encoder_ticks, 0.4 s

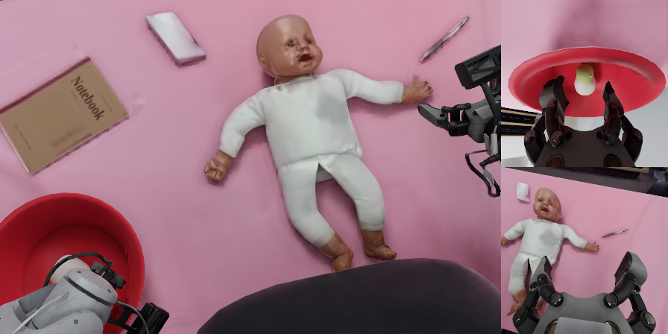R joints -87 -72 112 -118 -58 -25 65, 456 -345 212, 78 21 -59, 27 -96 2, 121. L joints 33 -20 2 -129 80 -57 -55, 241 292 83, 13 14 -98, -75 66 0, 66. Camera 189 32 1038, 23 -4 -97, -17 -99 0
1054,1225,3326,710,1386,1768,2784,121,2423,1824,2068,581,2954,1401,1421,66

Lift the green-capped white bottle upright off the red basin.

1054,1225,3326,710,1386,1768,2784,121,2459,1772,2088,680,3060,1430,1508,66
